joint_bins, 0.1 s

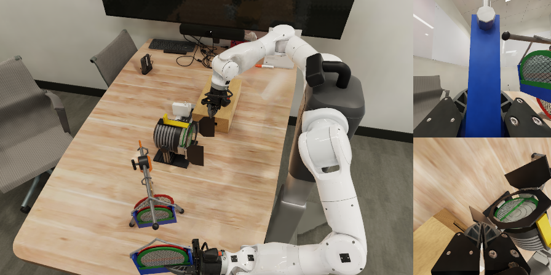R joints 2 -33 -7 -107 -1 -1 68, 430 -151 182, 16 19 -97, 62 74 25, 0. L joints -55 42 85 -88 -44 -49 19, 380 534 178, 90 32 30, 34 -94 -2, 20. Camera 182 810 1042, 19 -67 -71, -96 -27 0

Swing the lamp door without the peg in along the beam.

124 127 132 128 127 128 130 0 128 132 125 128 129 130 125 0
